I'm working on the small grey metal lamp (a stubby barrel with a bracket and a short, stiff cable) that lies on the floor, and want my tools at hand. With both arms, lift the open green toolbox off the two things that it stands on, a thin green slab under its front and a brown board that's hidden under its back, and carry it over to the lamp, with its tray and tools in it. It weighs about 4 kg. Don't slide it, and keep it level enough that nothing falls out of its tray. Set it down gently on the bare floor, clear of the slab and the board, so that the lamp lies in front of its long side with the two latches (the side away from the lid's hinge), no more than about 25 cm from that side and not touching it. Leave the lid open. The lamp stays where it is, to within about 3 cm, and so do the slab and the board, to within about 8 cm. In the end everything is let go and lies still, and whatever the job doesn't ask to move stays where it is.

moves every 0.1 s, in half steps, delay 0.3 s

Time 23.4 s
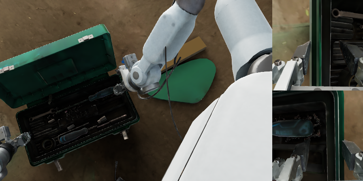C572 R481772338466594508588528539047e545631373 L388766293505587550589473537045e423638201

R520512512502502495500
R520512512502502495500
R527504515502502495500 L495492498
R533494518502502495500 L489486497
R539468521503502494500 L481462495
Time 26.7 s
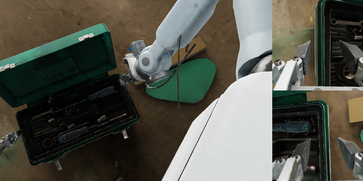C572 R488754342468594510589526538046e559618376 L383751291505587550589473537045e421629196

hold
hold
hold
hold
hold
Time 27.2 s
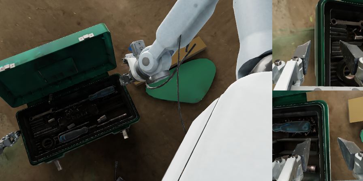C572 R488754342468594510589526538046e559618376 L383751291505587550589473537045e421629196

done
